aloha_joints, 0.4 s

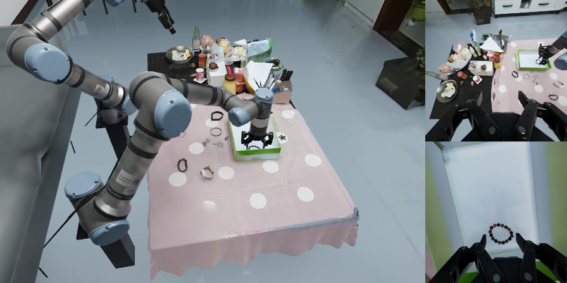R joints -61 -130 -82 -59 90 -49, 681 -68 21, 0 0 -100, 98 -21 0, 73. L joints -45 -52 -111 -85 71 42, 371 360 427, 48 3 -87, -1 -100 -4, 88. Camera 337 -904 996, 12 68 -72, 99 -17 0
[-0.781, -0.915, -1.933, -1.476, 1.241, 0.737, 1.00, -1.058, -2.275, -1.423, -1.022, 1.571, -0.850, 0.84]

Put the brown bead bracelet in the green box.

[-0.781, -0.915, -1.933, -1.476, 1.241, 0.737, 1.00, -1.022, -2.074, -1.538, -1.108, 1.570, -0.969, 0.69]
